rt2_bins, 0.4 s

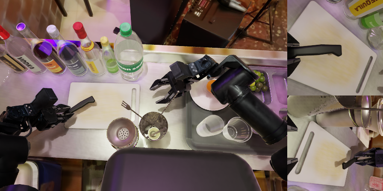R 364 -1 96, -36 74 -57, 90 44 1, 48. L 282 328 62, 33 -45 -83, -80 -60 0, 22. Camera 139 32 810, 29 2 -96, 7 -100 0

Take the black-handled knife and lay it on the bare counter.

0 129 122 129 128 129 125 140 149 209 120 128 128 128 255
